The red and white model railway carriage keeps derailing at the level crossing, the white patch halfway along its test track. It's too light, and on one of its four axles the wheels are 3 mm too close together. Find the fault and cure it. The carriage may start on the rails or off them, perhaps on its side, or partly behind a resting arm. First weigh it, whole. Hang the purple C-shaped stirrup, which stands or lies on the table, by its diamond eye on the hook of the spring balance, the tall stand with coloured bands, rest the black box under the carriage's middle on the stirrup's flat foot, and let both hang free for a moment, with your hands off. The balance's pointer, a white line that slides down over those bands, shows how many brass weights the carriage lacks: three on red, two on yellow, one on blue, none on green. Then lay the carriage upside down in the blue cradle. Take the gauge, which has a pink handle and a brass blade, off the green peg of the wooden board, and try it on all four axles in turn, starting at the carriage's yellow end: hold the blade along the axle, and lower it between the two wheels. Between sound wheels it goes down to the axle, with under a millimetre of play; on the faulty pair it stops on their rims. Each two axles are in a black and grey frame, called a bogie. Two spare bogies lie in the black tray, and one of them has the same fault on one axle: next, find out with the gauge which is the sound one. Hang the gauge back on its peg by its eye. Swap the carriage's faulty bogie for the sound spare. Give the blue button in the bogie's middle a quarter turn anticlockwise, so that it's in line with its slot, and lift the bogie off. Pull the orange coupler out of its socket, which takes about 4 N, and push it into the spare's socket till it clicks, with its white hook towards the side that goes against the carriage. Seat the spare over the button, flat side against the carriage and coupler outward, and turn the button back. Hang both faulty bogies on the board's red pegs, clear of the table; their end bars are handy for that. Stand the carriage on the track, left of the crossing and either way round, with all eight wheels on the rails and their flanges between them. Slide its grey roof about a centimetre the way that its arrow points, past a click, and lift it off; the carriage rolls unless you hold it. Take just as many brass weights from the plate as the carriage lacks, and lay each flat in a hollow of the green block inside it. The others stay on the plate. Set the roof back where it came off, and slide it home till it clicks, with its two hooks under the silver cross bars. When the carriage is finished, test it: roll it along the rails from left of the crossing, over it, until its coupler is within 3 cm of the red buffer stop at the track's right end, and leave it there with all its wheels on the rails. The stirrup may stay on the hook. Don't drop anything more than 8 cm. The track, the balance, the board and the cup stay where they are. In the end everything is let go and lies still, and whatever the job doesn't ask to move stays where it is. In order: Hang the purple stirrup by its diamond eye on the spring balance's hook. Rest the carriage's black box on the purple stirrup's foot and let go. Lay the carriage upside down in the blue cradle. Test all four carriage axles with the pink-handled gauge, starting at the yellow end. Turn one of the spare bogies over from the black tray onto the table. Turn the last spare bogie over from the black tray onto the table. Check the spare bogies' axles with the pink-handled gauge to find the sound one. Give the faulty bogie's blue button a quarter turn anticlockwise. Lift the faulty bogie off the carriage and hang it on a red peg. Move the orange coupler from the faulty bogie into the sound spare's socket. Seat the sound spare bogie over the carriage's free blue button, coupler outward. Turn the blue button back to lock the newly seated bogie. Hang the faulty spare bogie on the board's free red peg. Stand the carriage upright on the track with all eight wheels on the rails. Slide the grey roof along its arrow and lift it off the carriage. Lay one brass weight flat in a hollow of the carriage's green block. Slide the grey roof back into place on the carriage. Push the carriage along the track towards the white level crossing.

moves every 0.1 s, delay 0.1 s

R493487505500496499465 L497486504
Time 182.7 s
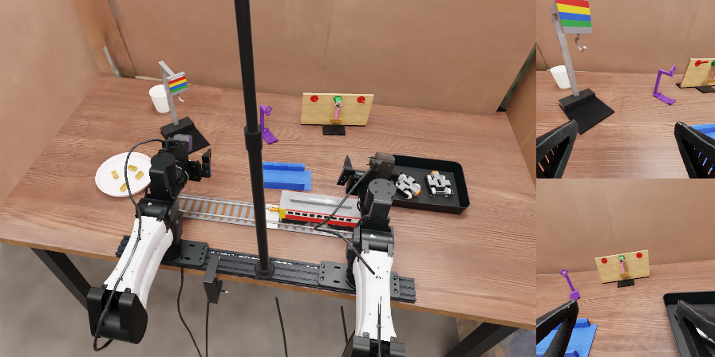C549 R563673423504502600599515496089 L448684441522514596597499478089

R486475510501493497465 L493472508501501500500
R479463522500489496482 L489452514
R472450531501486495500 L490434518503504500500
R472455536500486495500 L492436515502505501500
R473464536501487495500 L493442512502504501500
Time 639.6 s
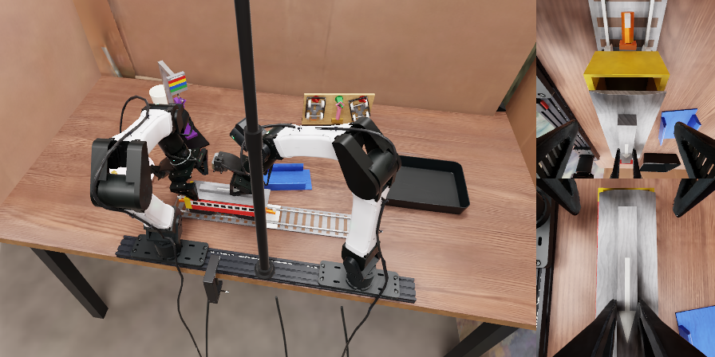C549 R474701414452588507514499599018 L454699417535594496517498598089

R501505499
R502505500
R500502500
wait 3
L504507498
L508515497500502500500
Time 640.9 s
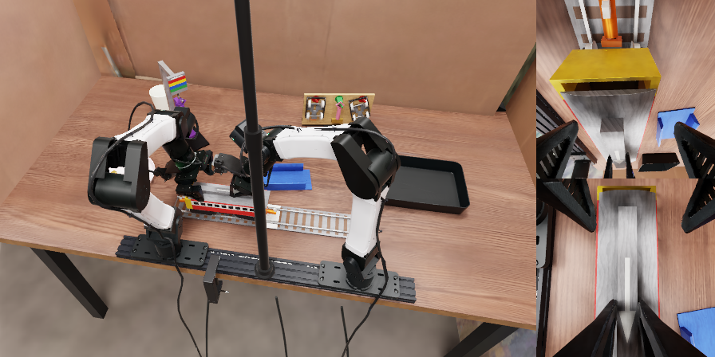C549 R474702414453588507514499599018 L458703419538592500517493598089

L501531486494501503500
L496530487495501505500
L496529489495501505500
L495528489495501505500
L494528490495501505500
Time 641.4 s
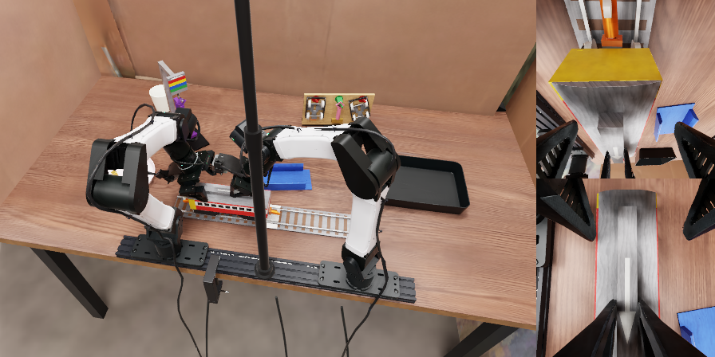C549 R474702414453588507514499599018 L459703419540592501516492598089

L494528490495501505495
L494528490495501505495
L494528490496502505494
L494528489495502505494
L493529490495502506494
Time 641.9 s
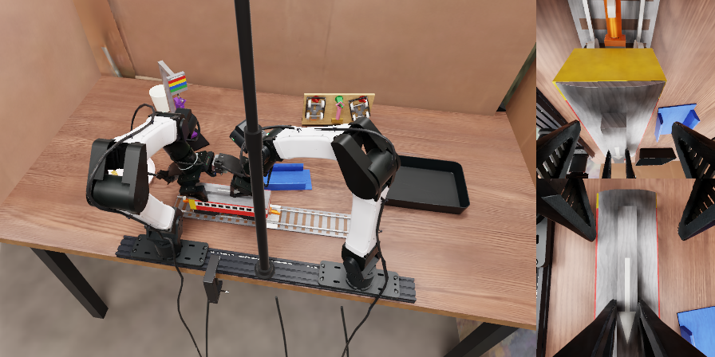C549 R474702414453588507514499599018 L460703418540592500515493599082

L493527490495502506494
L493527491496502506494
L493525491496502505494
L493525492497502506494
L494523492497502505494
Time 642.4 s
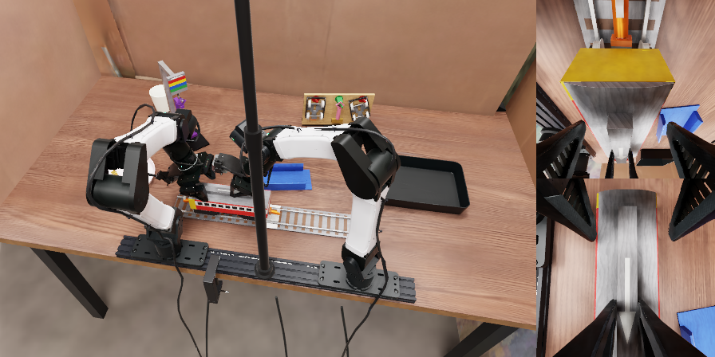C549 R474702414453588507514499599018 L459703417540592498516495599072

L493522493497502505494
L493521493497502505494
L494520494498502505494
L494520495498502505494
L494520496499502505494
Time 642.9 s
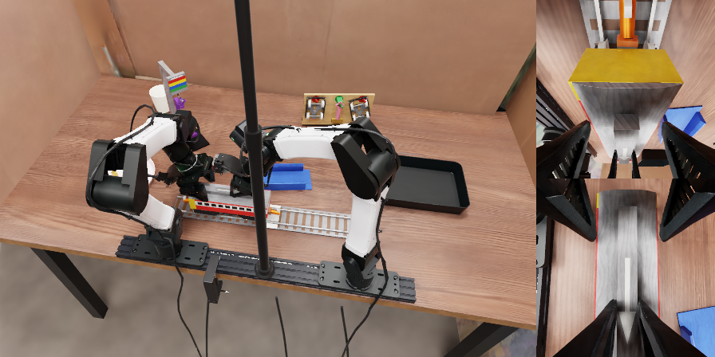C549 R474702414453588507514499599018 L459703416540592497516496599065

L494520497499502505494
L494520496499502505495
L494520497499502505495
R493496501501499501500 L495520496498501504507
R486492503501499503500 L496519496498502503500
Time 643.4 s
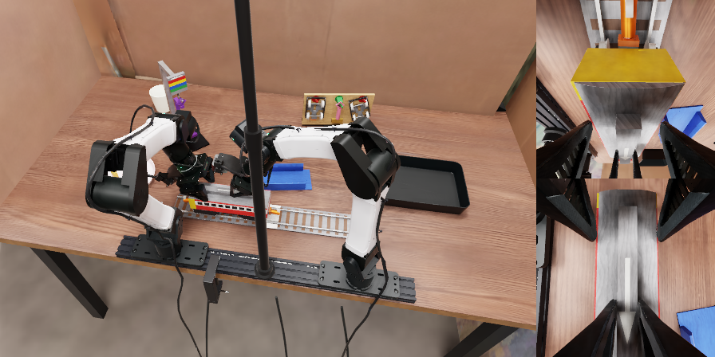C549 R474702414453588508515499599018 L459703416540592498516496599062

R482492503501498503500 L498519496498502503500
R479493503501498504500 L500518496498502502500
R472488504503497507500 L504517495498502499500
R467484505504497510500 L508515494497503496500
R473489503503497508500 L509516494497503496500
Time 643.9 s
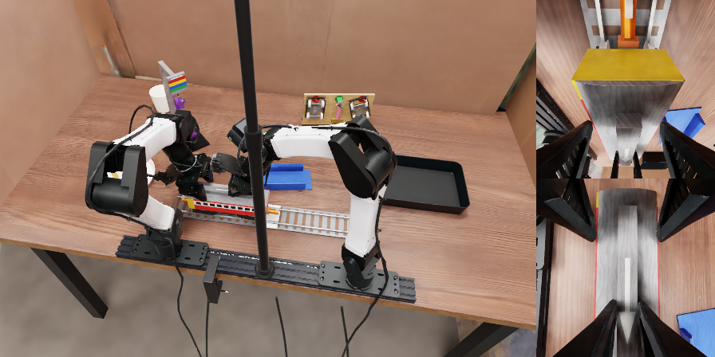C549 R472702414454588507514499599018 L458703416537593499516495599062

R479493502502497506500 L510516494496502495500
R486495502501498504500 L508517495496502496500
R490497502501499503500 L504518496496501498500
R493498503501499501500 L502519496497501499500
R496499503500500501500 L500520496497501500500
R498499503500500500500 L498520497497500502500
R501501503500501499500 L497521497497500503500
R501501503 L496521497497500503500
R499500503 L499520496497501501500
R497499501500500500500 L501520496497501500500
R497499502 L501520496497501501500
R497500502 L500520496497501501500
R497500502 L500520496497501501500
R497500502 L500520496497501501500
R497500501 L500520496497501501500
R497500502 L500520496497501501500
R497500502 L500520496497501501500
R497500501 L500520496497501501500
R498498500 L501506491496501499500
R499497499499500499500 L501491486495500498500
R499496498 L502478483495501497500
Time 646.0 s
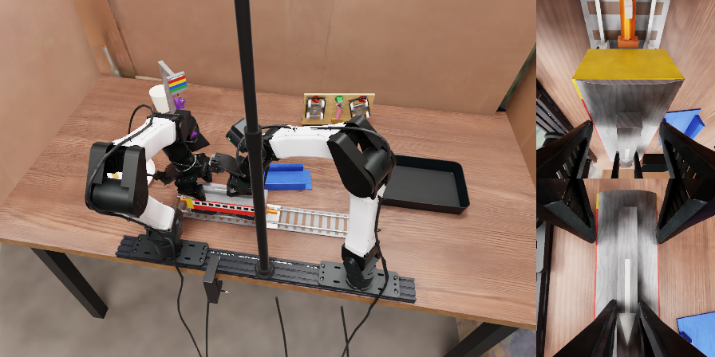C549 R472702414453588507514499599018 L457703416536593498517496599060

R500496498 L503476486496500496507
R493490501500500502500 L507482496500501495500
R493490501 L507492498500501495500
R494490500 L505497496499501496507
R496491500 L504499496499501497500
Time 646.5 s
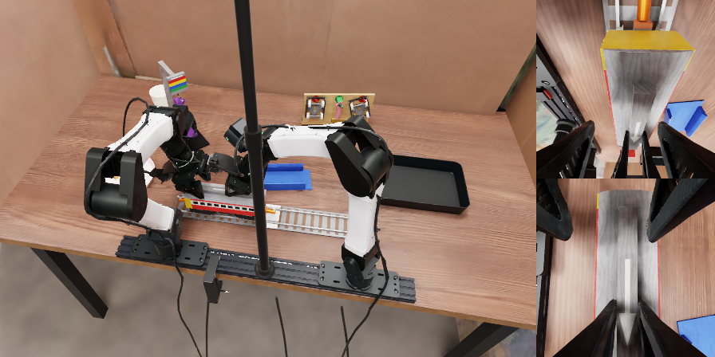C549 R470702414453588507514499599018 L458697413538592496517498599057

R496491500 L504499496
R496491500 L503500496498501498507
R496490500 L503500496
R497491500 L503500497
R497491501 L502500498499501499507
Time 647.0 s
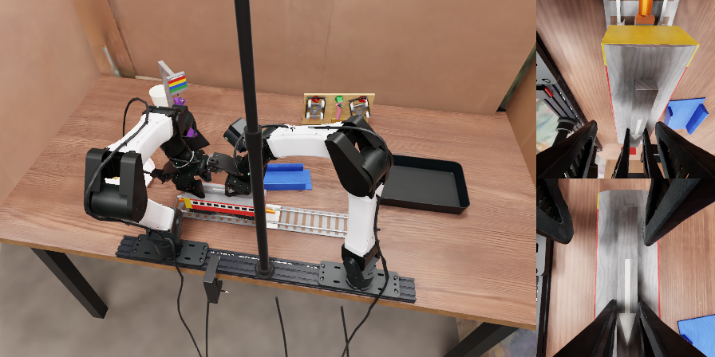C549 R471702414454588507514500599018 L458697412540592495517498599053

R496492501
R496492501
R497492501 L500501499500500500507
R497493502
R497493502
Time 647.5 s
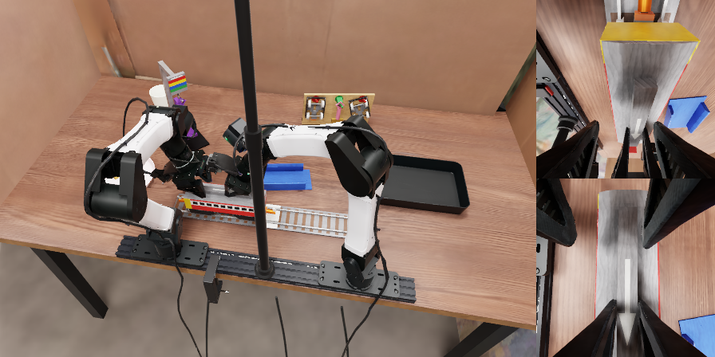C549 R470702414454589506514501599018 L458696412540591495517498598048

R497493502 L500501499499500500507
R497494502
R497494502
R498495501 L500501500500500500507
R498495501
